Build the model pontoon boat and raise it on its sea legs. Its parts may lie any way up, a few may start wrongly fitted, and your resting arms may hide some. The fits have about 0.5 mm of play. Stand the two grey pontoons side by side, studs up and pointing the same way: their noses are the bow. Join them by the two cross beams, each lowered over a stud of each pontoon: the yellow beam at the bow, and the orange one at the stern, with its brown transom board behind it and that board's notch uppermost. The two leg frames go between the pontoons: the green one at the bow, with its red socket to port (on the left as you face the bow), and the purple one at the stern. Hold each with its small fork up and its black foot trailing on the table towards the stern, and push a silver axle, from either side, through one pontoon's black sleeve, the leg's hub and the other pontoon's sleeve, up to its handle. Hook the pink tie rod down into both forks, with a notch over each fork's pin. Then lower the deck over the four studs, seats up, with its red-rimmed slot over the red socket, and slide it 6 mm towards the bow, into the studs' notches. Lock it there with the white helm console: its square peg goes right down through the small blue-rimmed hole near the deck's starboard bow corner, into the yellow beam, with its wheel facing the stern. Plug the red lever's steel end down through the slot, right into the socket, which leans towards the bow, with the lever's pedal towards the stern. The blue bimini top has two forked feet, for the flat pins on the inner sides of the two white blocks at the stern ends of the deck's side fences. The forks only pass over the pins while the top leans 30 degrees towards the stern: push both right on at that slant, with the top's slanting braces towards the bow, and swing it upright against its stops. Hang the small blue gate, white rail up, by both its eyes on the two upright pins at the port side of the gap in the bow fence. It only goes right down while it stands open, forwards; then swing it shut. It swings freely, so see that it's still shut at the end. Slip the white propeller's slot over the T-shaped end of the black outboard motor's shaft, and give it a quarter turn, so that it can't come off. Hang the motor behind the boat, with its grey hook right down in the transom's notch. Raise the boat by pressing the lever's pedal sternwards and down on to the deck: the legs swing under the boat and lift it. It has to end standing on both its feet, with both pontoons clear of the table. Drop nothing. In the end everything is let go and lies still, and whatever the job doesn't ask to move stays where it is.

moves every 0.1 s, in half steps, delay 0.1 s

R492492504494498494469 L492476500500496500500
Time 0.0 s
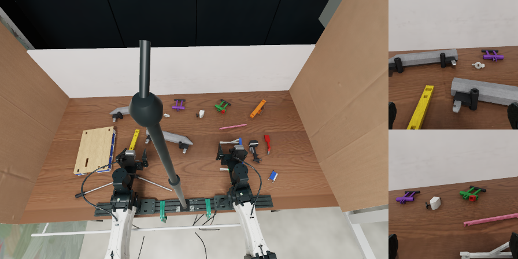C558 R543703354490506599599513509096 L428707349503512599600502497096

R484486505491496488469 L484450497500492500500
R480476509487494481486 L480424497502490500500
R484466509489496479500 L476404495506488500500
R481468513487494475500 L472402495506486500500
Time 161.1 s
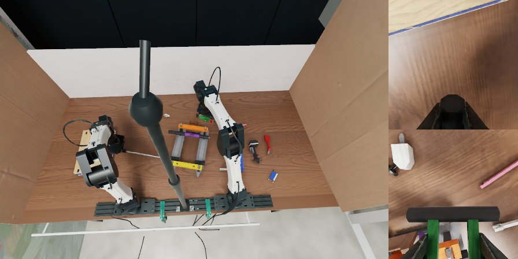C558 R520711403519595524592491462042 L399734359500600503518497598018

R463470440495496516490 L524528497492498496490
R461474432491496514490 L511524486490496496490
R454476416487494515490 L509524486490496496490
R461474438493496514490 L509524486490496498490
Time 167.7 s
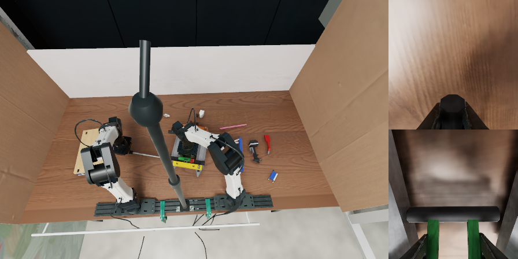C558 R490739353495600492598503483042 L406739358501600500517500598018

R512546491494502492490 L500492506
R514540493492502492490 L498492504
R514534497494500492490 L498492504
R514532497494500492490 L498494504
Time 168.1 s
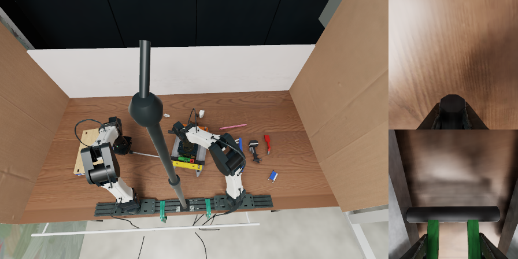C558 R490740353493600494598506483042 L406738359502600501517499599018

R514532497494500490490 L498494504
R514532497494500490490 L498494504
R512532497494500492490 L498494504
R512532497494500492490 L500494502
R512532497494500492490 L500496502
R512532497494500490490
R512532497494500492490 L498496500
R512532497494500492490 L498496500
R512532497494500490490 L500496500
R514532497494500490490 L500496502
R512532497494500492490 L500496500
R512532497494500492490 L500496500
R512532497494500492490
R512532497494500490490
R512532497494500490490
R512532497494500492490
R512532497494500490490
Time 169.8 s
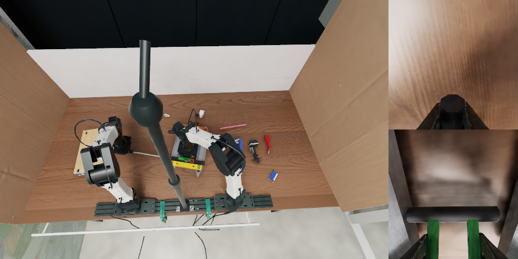C558 R490740353493600494598506483042 L406738359501600501517498599018

R512532497494500490490
R512532497494500492490
R512532497494500492490
R516522505496500490490 L504502494498498502490
R517510513498500490490 L511504488498498504490
R519510513499500488490 L513504487
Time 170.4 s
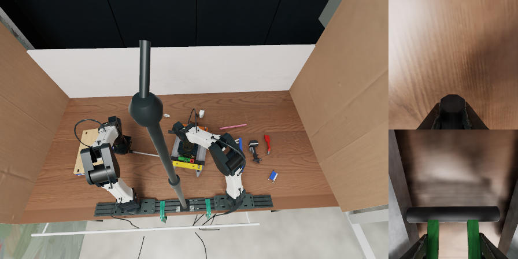C558 R490740353493600494598506483042 L406737359501600502516498599018

R519510513499498488490 L517506483
R517510515499498488490 L511510486
R515510517499498488490 L508512492494500498490
R509514512498500490490 L506514494
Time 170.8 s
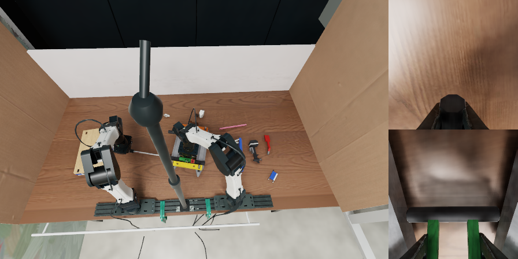C558 R491739352496600493598503483042 L407736359500600504516496599018

R504518508496500490490 L504512494
R506530504496500490490 L504512494
R510540502496500490490 L504512494
R510536500496500490490 L504512496
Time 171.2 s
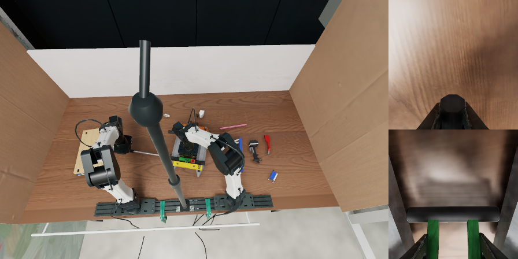C558 R491740353497600492598502483042 L407736359500600504516496599018

R512540499498500490490 L502512496
R510542498498500490490 L502512496
R512540499496500490490 L502512494
R510528498496500492490 L504512496
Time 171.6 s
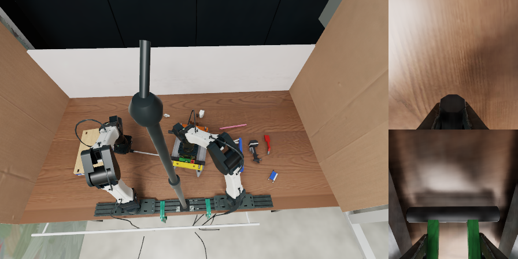C558 R491743353497600493598502483042 L407736359500600504515496599018

R508518500496500494490 L504512496
R504510500498500496490 L504512496
R502504502498500498490 L502512496
R500504502 L502512496
R500504502 L504512496
R500504502 L504512496
R500504502 L502512496
R500504502 L502512496
R500504504 L504512496
R498504504 L502512496
R500504504 L502512496
R500504504 L502512496
R500504504 L504512494
R500504504 L502512496
R500504504 L502512496
R498504504 L502512496
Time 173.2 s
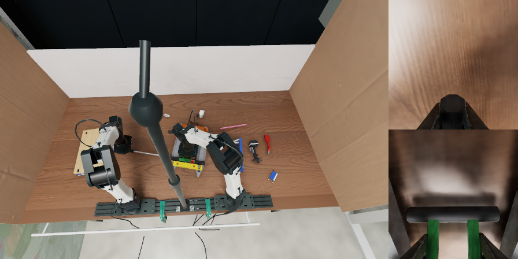C558 R491743353497600493598502483042 L407736359500600504515496599018

R500504504 L502512496
R500504502 L504512496
L502510496
L502508496
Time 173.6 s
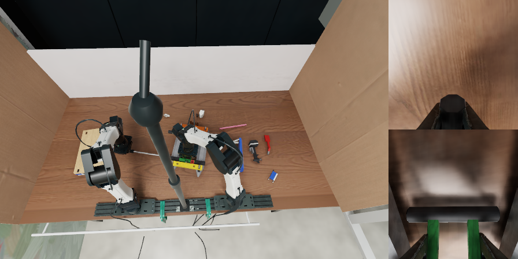C558 R491743353498600492598501483042 L407737359501600503515497599018

L502504498
L502504496
L502504496
L502504496
L502504498
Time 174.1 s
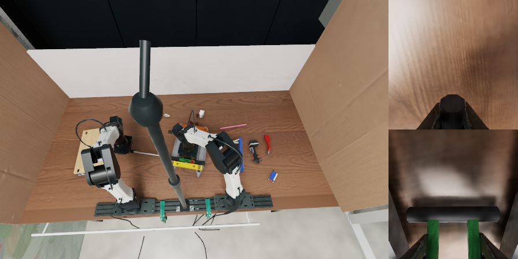C558 R491744353498600492598500483042 L407737359501600502515498599018

L502504498
L502504496
L502504498
L502504496
L500504492
L499504488500502500490
L499506486
L499506484
L505504488
L510500492
L512500493502500500490
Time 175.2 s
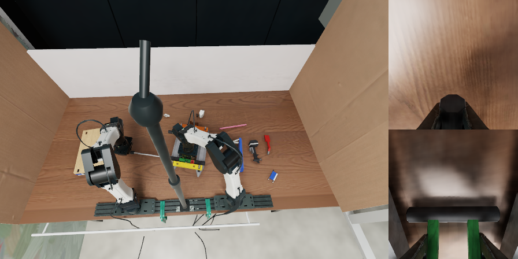C558 R491744353498600492598501483042 L407738358501600501515499599018

L514498495
L512498493
L506496496
L498494498
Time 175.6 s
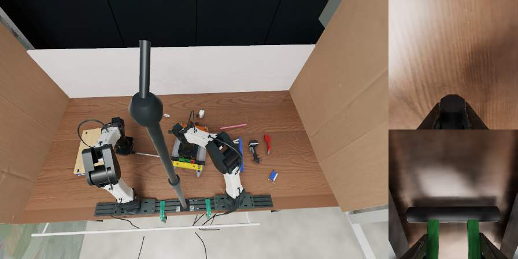C558 R491744353498600492598501483042 L409738358502600501515499599018

L498494500
L498494500
L498494500
L498494500
L498494500
L498494500
L498494500
L498496500
L498496498
hold
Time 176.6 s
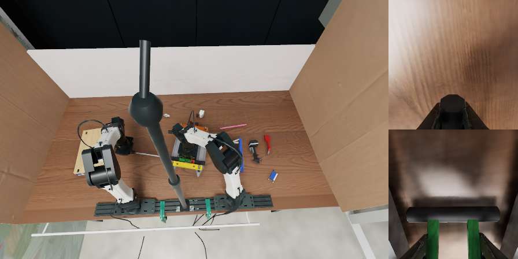C558 R491744353498600492598501483042 L409738358502600502515498599018

hold
hold
hold
hold
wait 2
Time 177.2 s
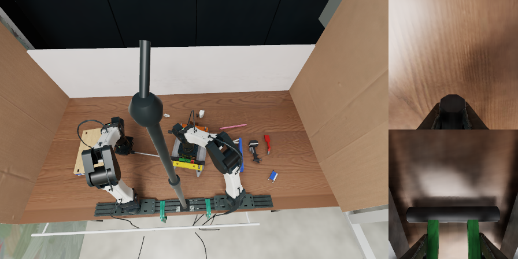C558 R491744353498600492598501483042 L409737358501600502515498599018

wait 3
L506504498
L512502497
L514502495
L520502495
L522502497
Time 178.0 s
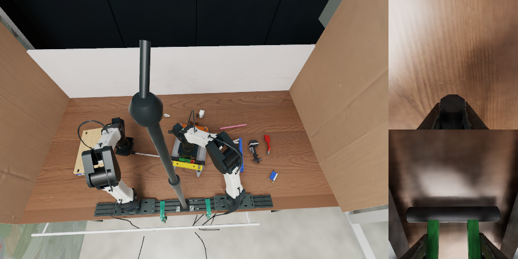C558 R491744353498600492599501483042 L410738357501600502514498599018

L522502495
L518502497
L518502497
L520502495
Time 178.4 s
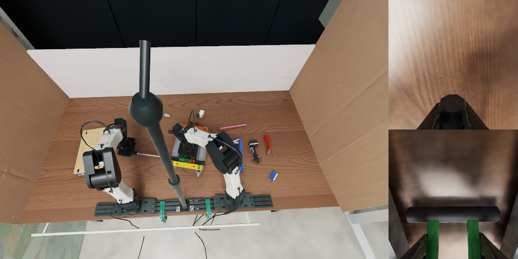C558 R491744353498600492599501483042 L412738356501600502514497599018

L522502495
L524502495498502502490
L518502495
L518502495
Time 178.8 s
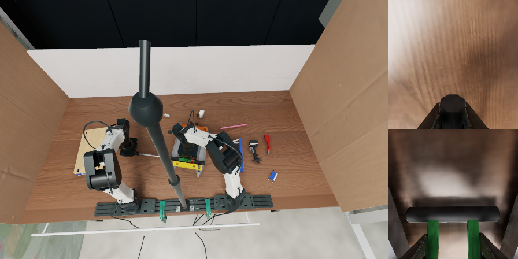C558 R491744353498600492599501483042 L415738356501600503514497599018

L516502495
L518502495
L520502495
L520504493
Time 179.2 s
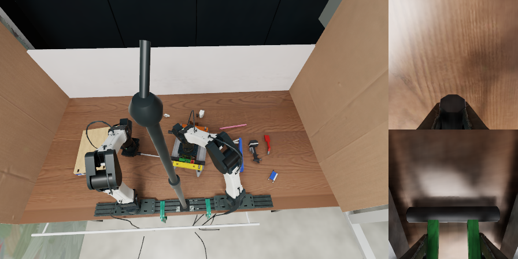C558 R491744353498600492599501483042 L418738356501600503515497599018

L520504493
L518502493
L520504493
L520504493
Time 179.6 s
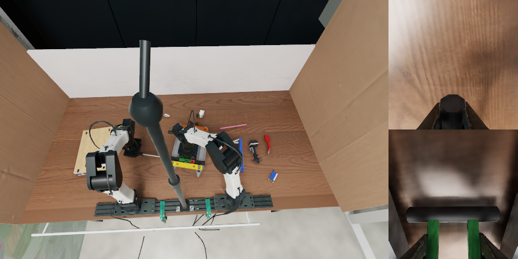C558 R491744353498600492599501483042 L421738355501600503515497599018

L518504493
L518502493
L520504493
L524504493
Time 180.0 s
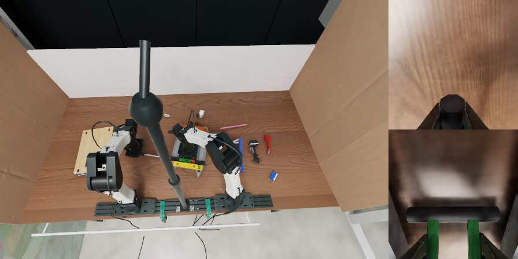C558 R491744353498600492599500483042 L423737355501600503515497599018

L524506491
L518504493
L516504493
L518504493
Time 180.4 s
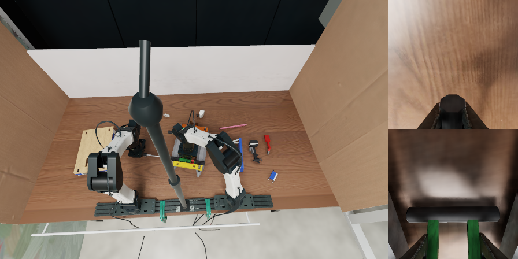C558 R491744353498600492599500483042 L426738354501600503515497599018

L520504493
L520504493
L518504493
L512502499
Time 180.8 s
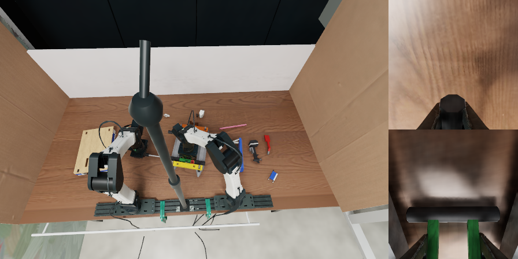C558 R491744353498600492599500483042 L429738354501600503515497599018

L506500502498502500490
L504500504
L502500506
L502500506
L502500506
L504500506
L502500506
L502500506
L502500506
L502500506
L502500506
L502500506
L502500506
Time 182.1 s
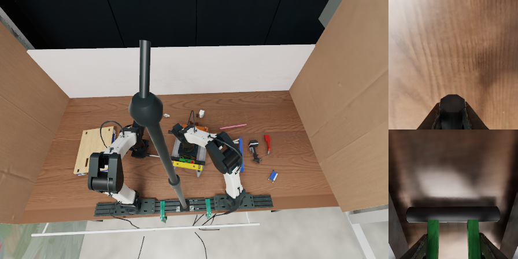C558 R491744353498600492599500483042 L430738354501600503515497599018

L502500504
hold
hold
hold
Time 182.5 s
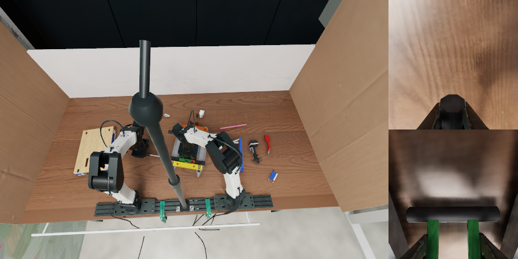C558 R491744353498600492599500483042 L430738355501600502516498599018

hold
R504500500
R508500502498502498490 L500500500
R510500502498502498518 L500500500500500500517
R510500502500502496518 L500500500500500500517
R508470508502500498515 L480500503498500498514
R507442512504498500500 L460502504
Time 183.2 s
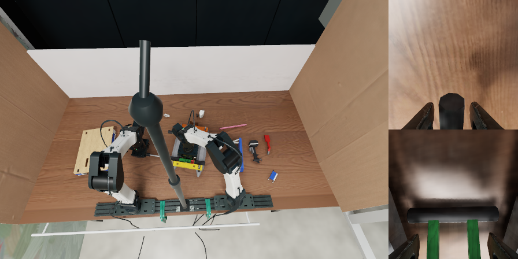C558 R491743353498600492598501482059 L430738355501600503516497599033

R507438516 L458504504
R513430515506504502500 L458504506500514498500
R521428511506512500500 L459502510502526496500
R534450502504522498460 L472510499500538494500
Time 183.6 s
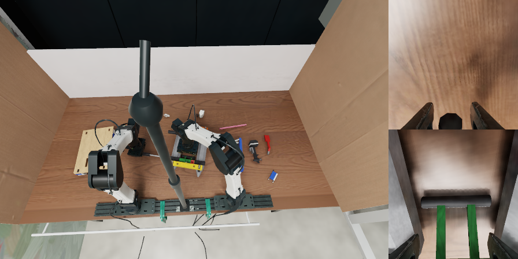C558 R491734355497600493598501481059 L424738356502600502517498598033

R542474498504532496460 L487518483496548494500
R556488495504540494472 L495508488500554496472
R571496489500546490490 L494500494504556498472
R574494494503550488500 L494500494504556496489
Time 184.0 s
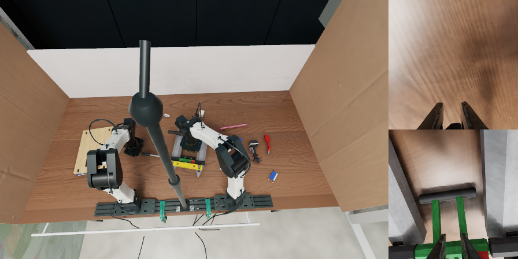C558 R496729355495600496594503465011 L422738356505600502538497592010

R574492498507550488500 L494500494502556494500
R572498495507548488500 L494502494502556494500
R570504495507546488500 L494502496504556494500
R552522495502532490500 L496502496502556494500
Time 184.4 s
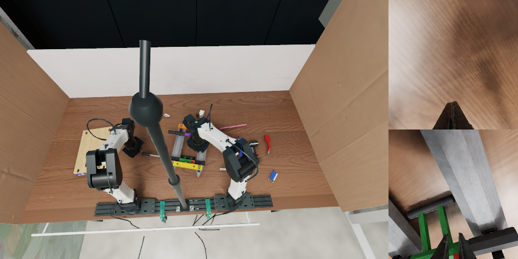C558 R504727356496600500582503443009 L422738356508600502561494579002

R536536492500518490500 L496504496502556494500
R527544487496508492500 L496504498502556494500
R527546485496504490500 L496502498502556492500
R527550485494502490500 L494502498502556492500
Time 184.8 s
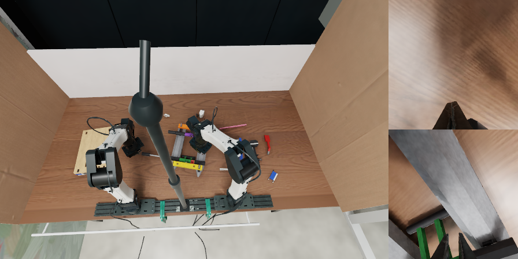C558 R507730357496600503576505435009 L423738356511599500580491559002

R527552483493502488500 L496502500504554492500
R527544483491502488500 L496502500504540494500
R531542477489502485500 L496502498502532494500
R531538477489500485500 L496502498502526496500
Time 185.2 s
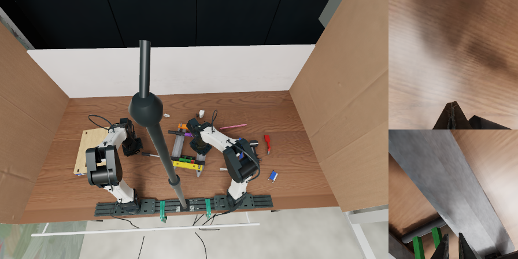C558 R507734357496600503575505435009 L423739356514599498592488538002

R531540475489500485500 L494502498502522496500
R531540475489500485500 L496500498502520496500
R533538474487500485500 L494500498500518496500
R531534475489500485500 L494502498500516496500
